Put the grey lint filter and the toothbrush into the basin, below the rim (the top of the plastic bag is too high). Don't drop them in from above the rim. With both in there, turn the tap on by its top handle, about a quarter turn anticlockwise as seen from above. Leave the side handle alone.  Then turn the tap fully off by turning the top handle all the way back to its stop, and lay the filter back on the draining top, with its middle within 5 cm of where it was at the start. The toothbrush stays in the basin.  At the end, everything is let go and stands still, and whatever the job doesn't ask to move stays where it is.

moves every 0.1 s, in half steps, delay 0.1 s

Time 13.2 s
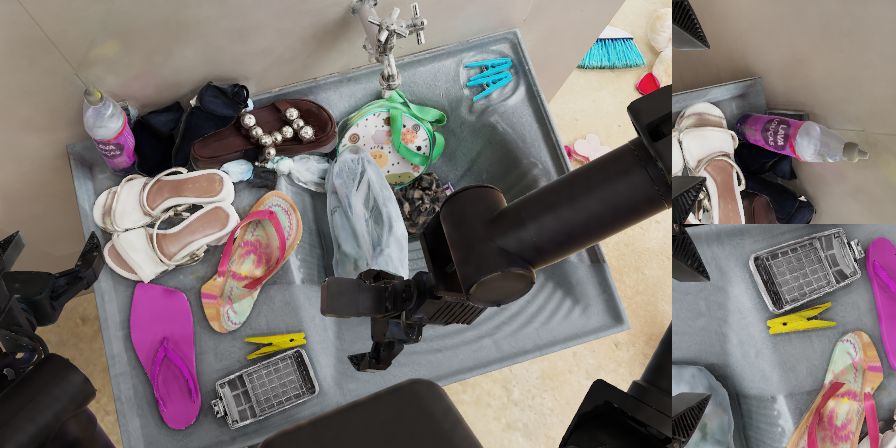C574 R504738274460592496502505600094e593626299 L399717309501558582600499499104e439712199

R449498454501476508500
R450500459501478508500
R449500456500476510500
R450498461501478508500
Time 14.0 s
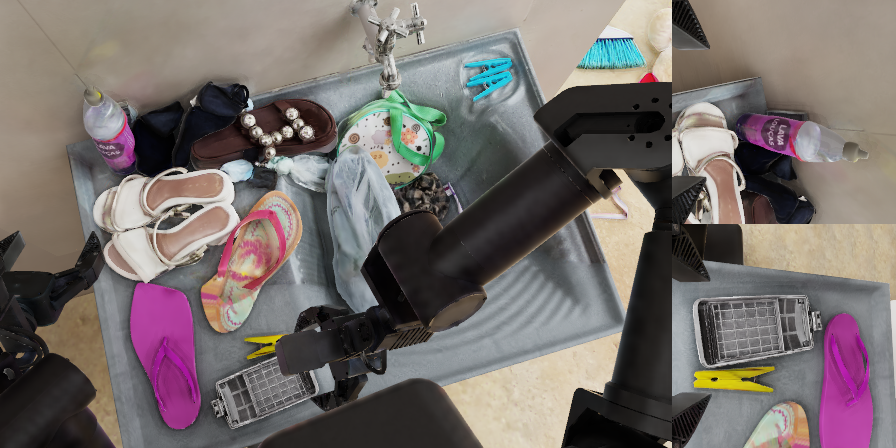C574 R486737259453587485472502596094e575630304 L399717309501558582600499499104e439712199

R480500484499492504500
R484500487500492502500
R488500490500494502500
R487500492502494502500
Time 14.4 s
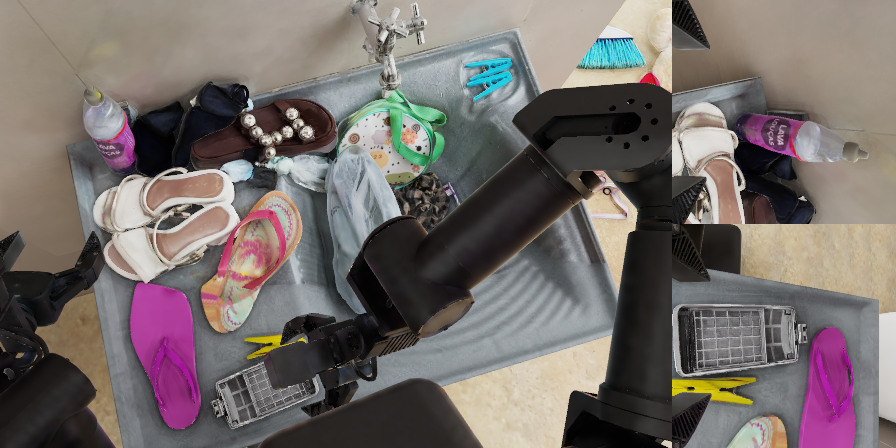C574 R483737256452586482467501594094e571631304 L399717309501558582600499499104e439712199

R489500492
R489500492500496502500
R491500492
R494500497
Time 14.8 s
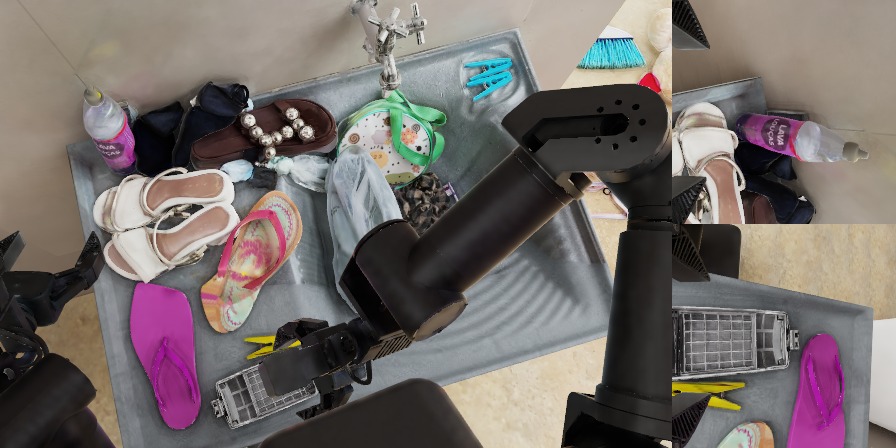C574 R481737254451585481464500593094e569631305 L399717309501558582600499499104e439712199

hold
hold
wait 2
R490530498
R479558494
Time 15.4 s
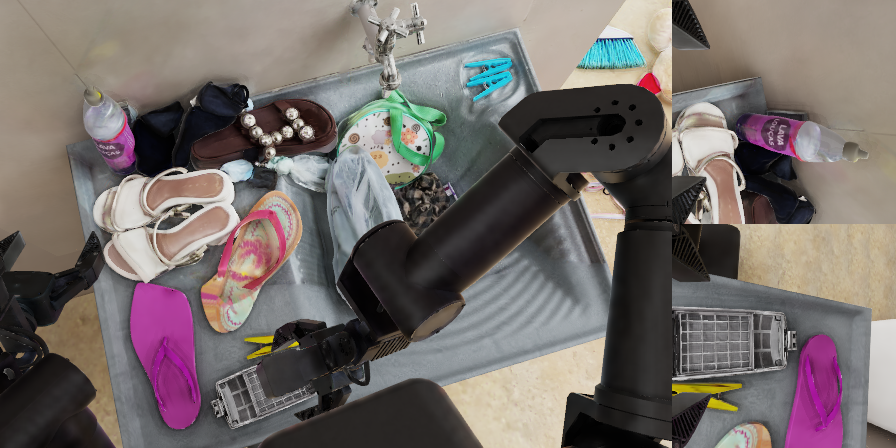C574 R479738254451585481464500593094e568632305 L399717309501558582600499499104e439712199

R489544492
R495532493
R491532496
R493536493
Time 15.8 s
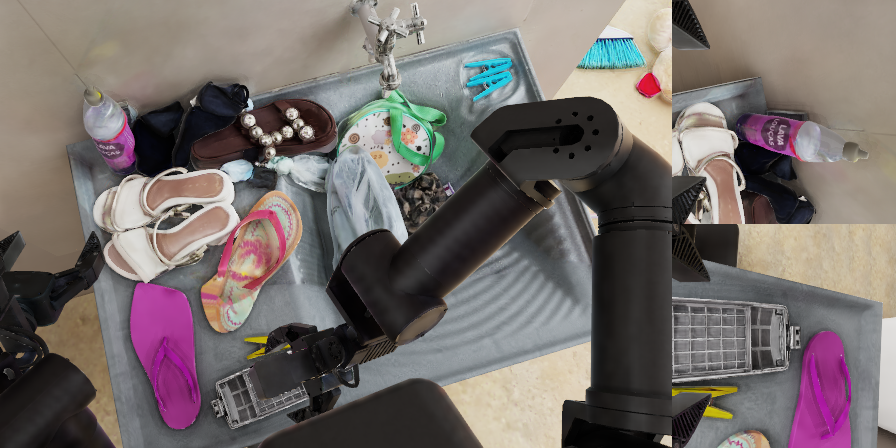C574 R476747253451585481464500593094e563640305 L399717309501558582600499499104e439712199

R493530495
R496520497
R500510498
R500504498500498500460
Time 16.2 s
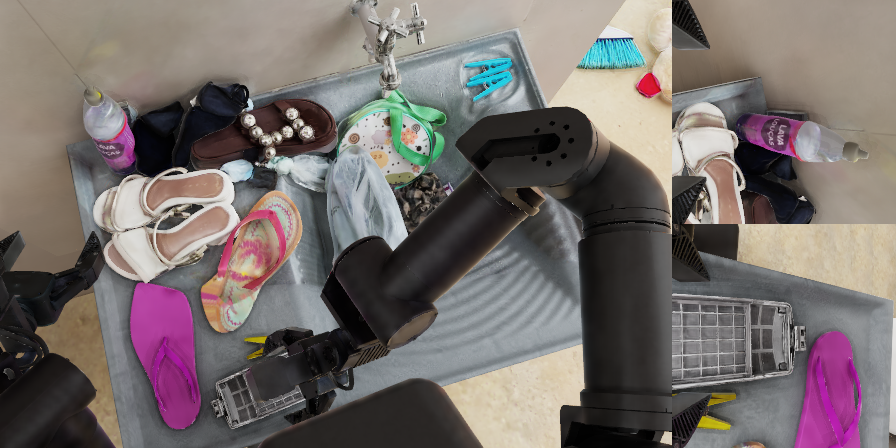C574 R475751253451585481464500593094e561643305 L399717309501558582600499499104e439712199

R500502500502498500460e506510499
R502502500502500500461e508510499
R502500500500500500470
R502500500498500500470
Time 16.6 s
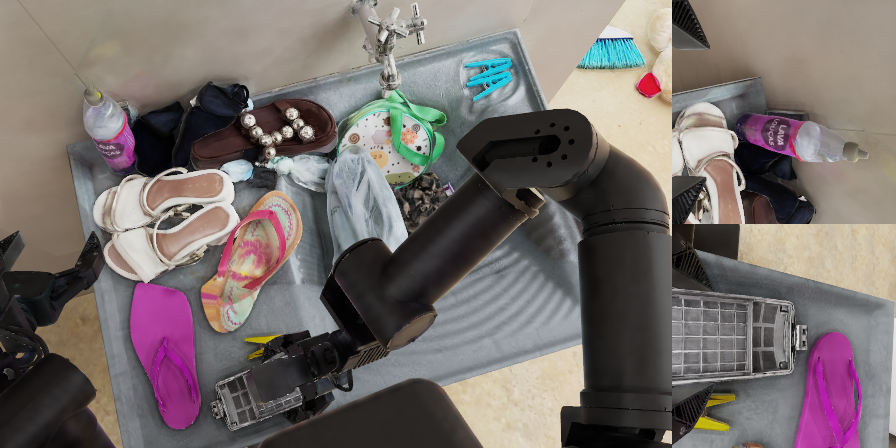C574 R475751252451585481463500593080e562644305 L399717309501558582600499499104e439712199

R502500502500500500470
R503478507
R505456507
R501442508
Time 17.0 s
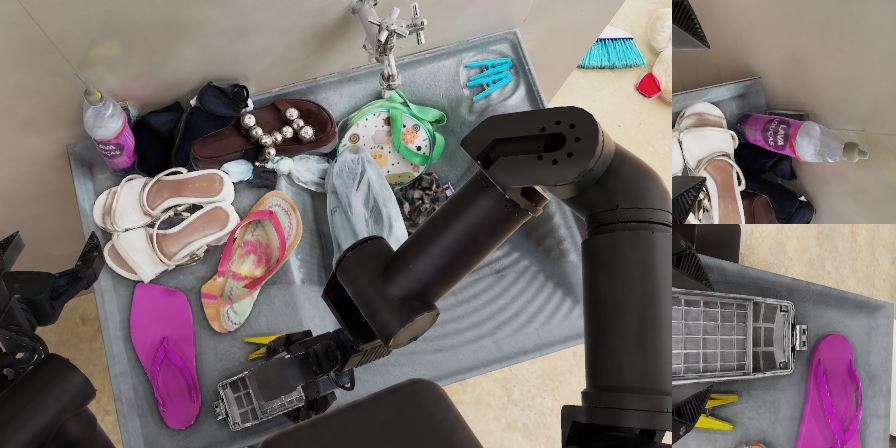C574 R476749253452585481464500593080e563642305 L399717309501558582600499499104e439712199

R503442509
R501464506
R497486504
hold
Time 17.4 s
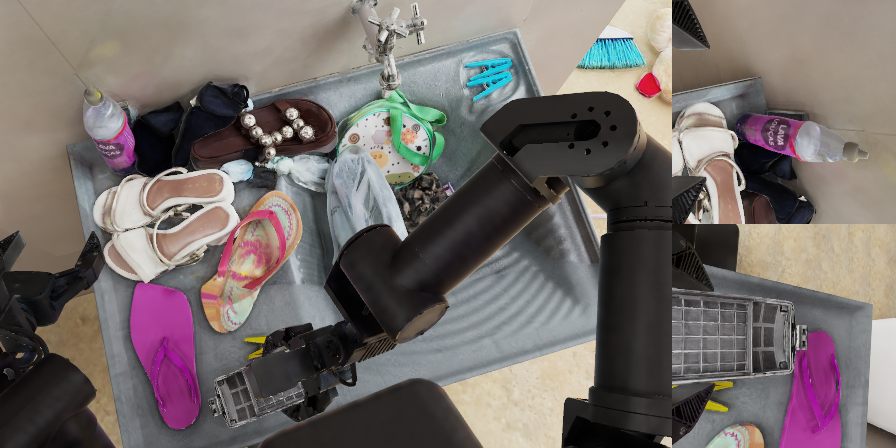C574 R476741254451585481464500593080e567636305 L399717309501558582600499499104e439712199

hold
R528498513499512496490
R555496524499526494490
R549498521499522496490
R550500517497520495490
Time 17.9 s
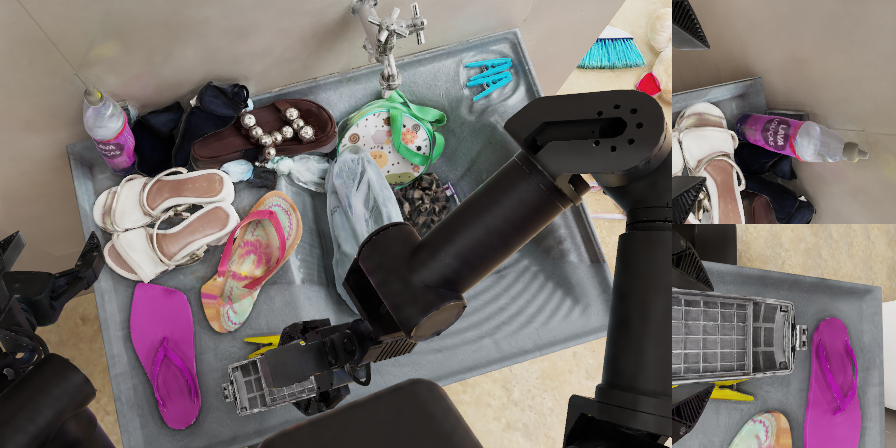C574 R483740257452586486474501597080e572636305 L399717309501558582600499499104e439712199

R560498527497528493490
R549498521499522494490
R547498521499522494490
R559498525497528493490
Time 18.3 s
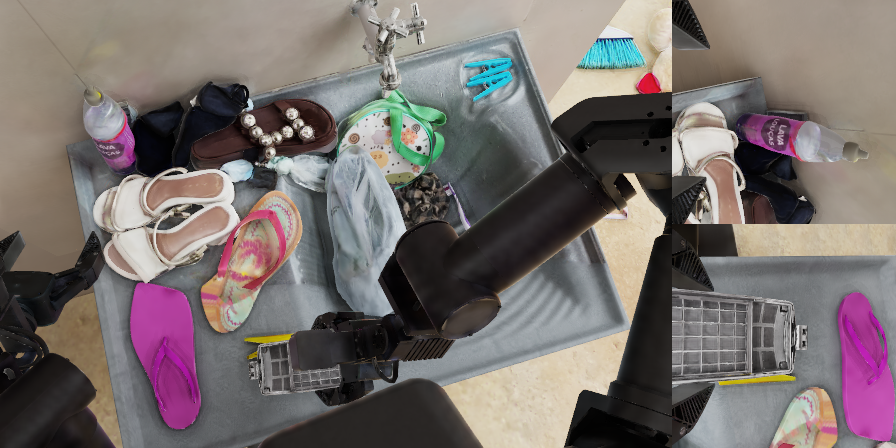C574 R493740262454588493491503600080e583635302 L399717309501558582600499499104e439712199

R549498519497522495490
R549498521499522496490
R560498527499526494490
R549498519497522493490
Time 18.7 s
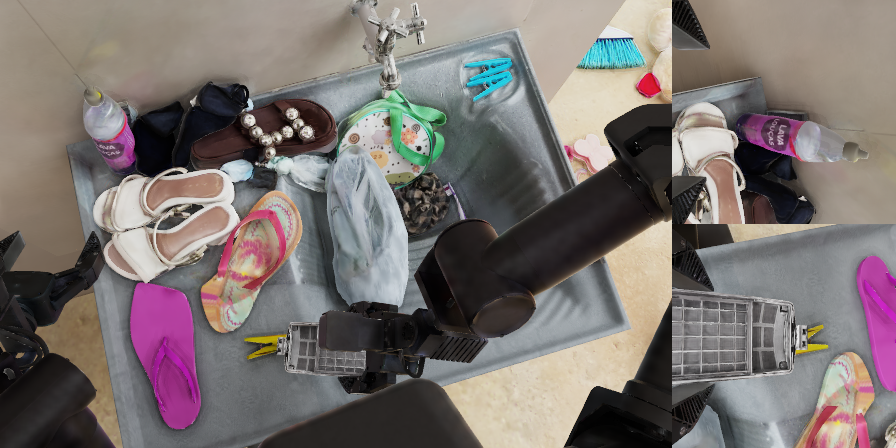C574 R504740267457590500509504600080e595635298 L399717309501558582600499499104e439712199

R547498521499522494490
R558498527499526494490
R549498519499522496490
R549498521499524496490
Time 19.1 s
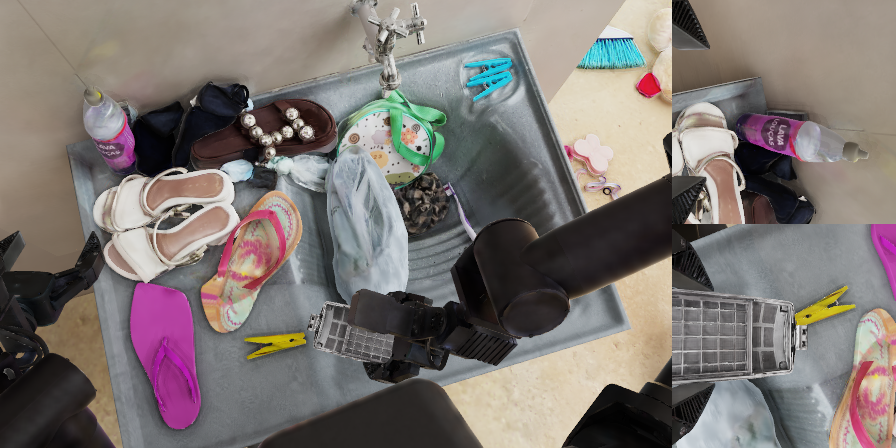C574 R516739272462592507528504596080e608634291 L399717309501558582600499499104e439712199

R559498525497528493490
R547498521499522494490
R547496523499522496490
R559498525497528493490
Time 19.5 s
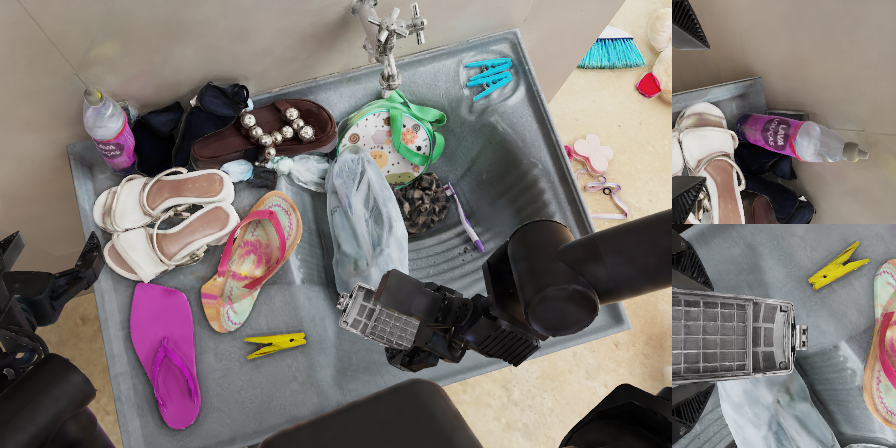C574 R525739276467594512542503591080e617635283 L399717309501558582600499499104e439712199

R547498523499522496490
R547498523501522496490e542518445
R560498529499528494490
R543498522499522496490
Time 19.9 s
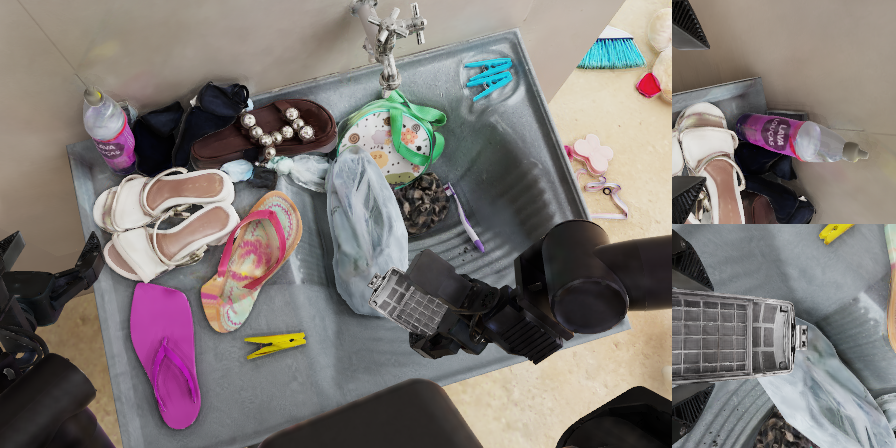C574 R539739281475596516560502580080e627638271 L399717309501558582600499499104e439712199

R543500530499524496490
R557506533495530493490
R542506528499522494490
R535514531497520493490
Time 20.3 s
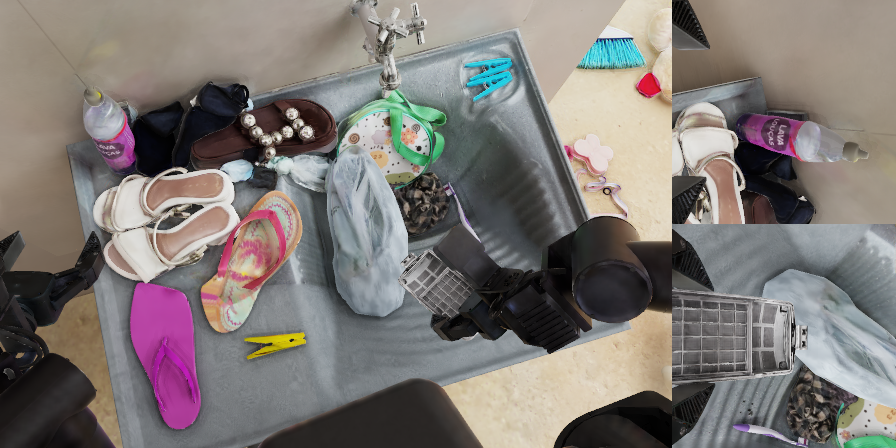C574 R548740287482597519572500569080e632640263 L399717309501558582600499499104e439712199

R544522538492528490490
R535518533495520493490
R519528532493516493490
R517544540490522490490
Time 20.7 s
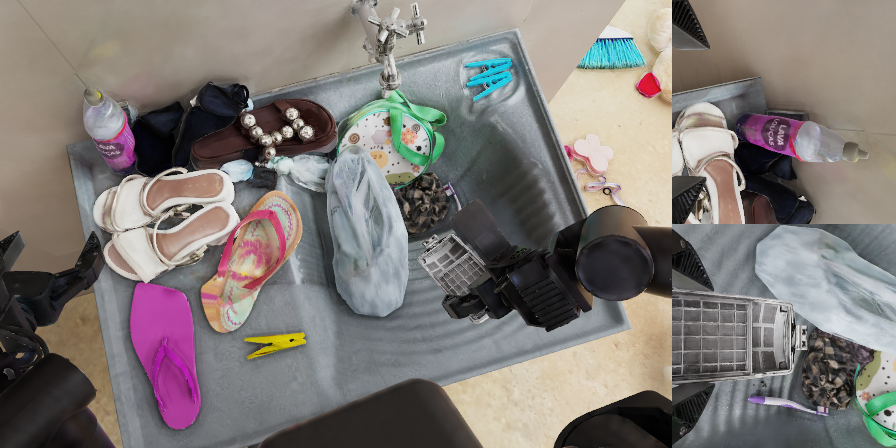C574 R554743292489598516581499558080e631640265 L399717309501558582600499499104e439712199

R519540540492516490490
R507546532487512492490
R493554537485512491490
R492558543488510490490
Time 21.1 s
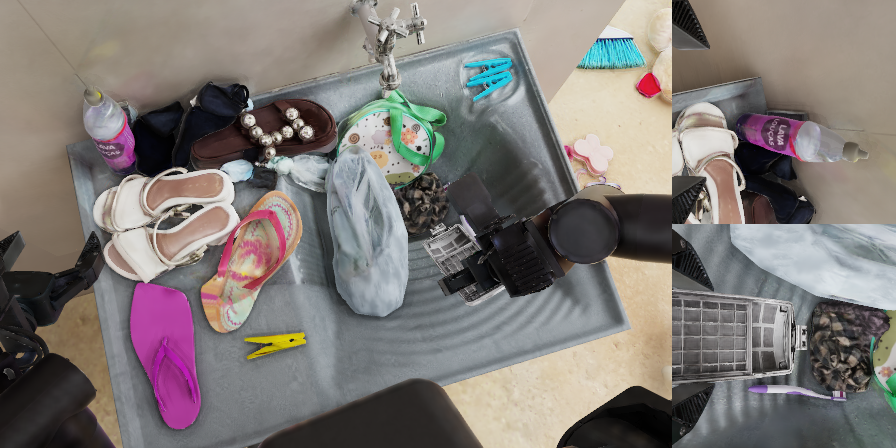C574 R555754301497600507589499546080e620637279 L399717309501558582600499499104e439712199

R491560541487510492490
R491562539487510494490
R492558535489508494490
R494538521493504495490
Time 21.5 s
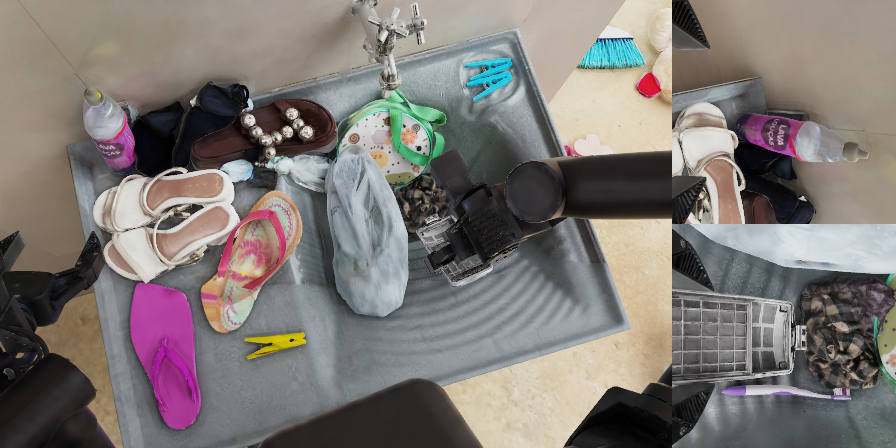C574 R553765310502600498592499540080e607638292 L399717309501558582600499499104e439712199

R496532509
R497534508
R499534508
R497528508498502498490
